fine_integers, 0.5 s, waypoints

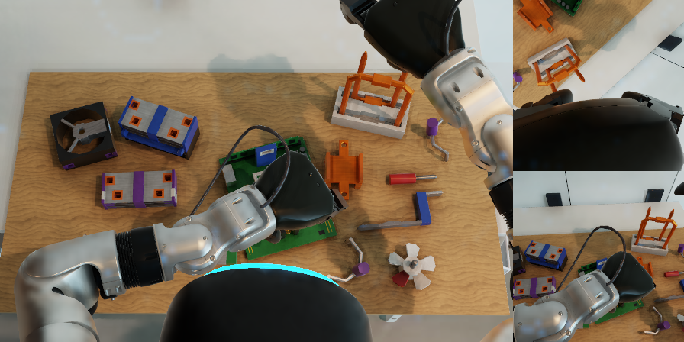R 423 -89 249, 38 25 -89, 47 78 42, 50, tips -32 53 137, -33 111 128, -56 40 57. L 254 -23 71, -1 0 -100, 48 -87 0, 43, tips 5 57 133, 6 108 136, 43 42 57. Camera 0 0 859, 38 4 -92, 9 -100 -1
42331,-8867,24887,8039,26744,5224,5048,-3155,5282,13675,-3269,11145,12831,-5634,4042,5681,25443,-2316,7127,-30405,-7864,186,4282,483,5714,13295,622,10832,13596,4346,4209,5706

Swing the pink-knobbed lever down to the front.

42334,-8896,24879,8027,26749,5224,5590,-3151,5341,13672,-3259,11109,12829,-5634,4042,5680,26569,-1685,7684,-30313,-8466,-179,4901,475,5738,13292,615,10795,13590,4346,4209,5705
